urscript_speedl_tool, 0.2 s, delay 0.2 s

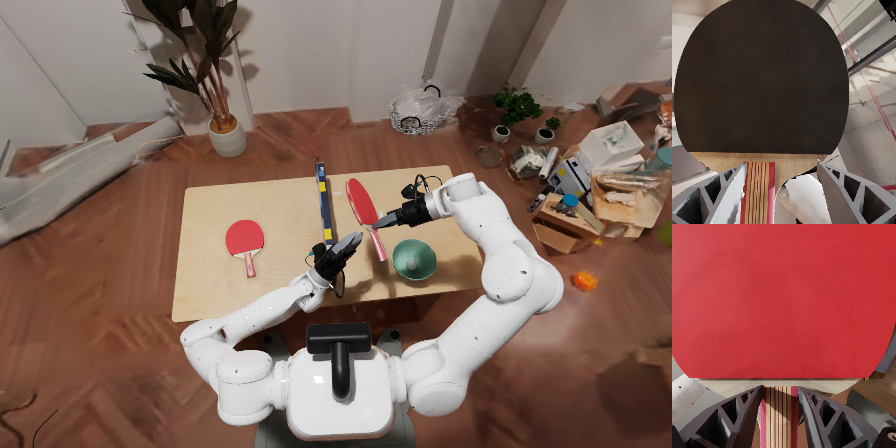R 129 897 501, -85 53 -7, 46 78 42, 26. L 73 916 487, 61 -62 49, -47 -79 -40, 43. Camera 1301, 1 87 50, 100 -1 0

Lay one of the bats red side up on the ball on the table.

speedl(in_tool([0.007, 0.083, 0.010, -0.15, -0.21, -0.31]), a=5) # right
rq_move(255) # right
speedl(in_tool([0.041, 0.008, -0.038, 0.35, -0.02, 0.06]), a=5) # left
rq_move(121) # left
